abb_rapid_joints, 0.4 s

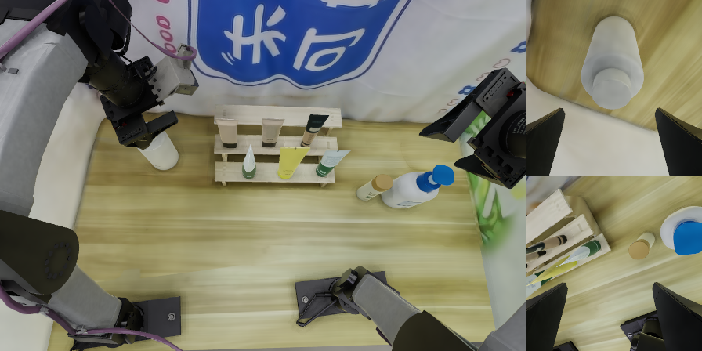R joints -42 77 94 -79 -20 4, 230 -353 291, 55 -4 -83, -55 -77 -33, 82. L joints -11 113 110 -82 8 59, 369 166 175, 7 -16 -99, -94 -34 -2, 87. Camera 85 -20 663, 31 -9 -95, -11 -99 6
T_ROB_R: MoveAbsJ [-41.5,76.8,93.9,-79.2,-19.6,4.1], vmax, fine, tool0;
T_ROB_R: g_MoveTo 82.3;
T_ROB_L: MoveAbsJ [-11.2,112.5,110.5,-82.2,7.9,59.0], vmax, fine, tool0;
T_ROB_L: g_MoveTo 86.9;

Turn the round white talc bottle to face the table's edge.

T_ROB_R: MoveAbsJ [-31.4,64.7,87.0,-68.9,-22.3,-18.7], vmax, fine, tool0;
T_ROB_R: g_MoveTo 87.0;
T_ROB_L: MoveAbsJ [-11.5,113.3,111.8,-82.8,8.5,60.2], vmax, fine, tool0;
T_ROB_L: g_MoveTo 87.0;
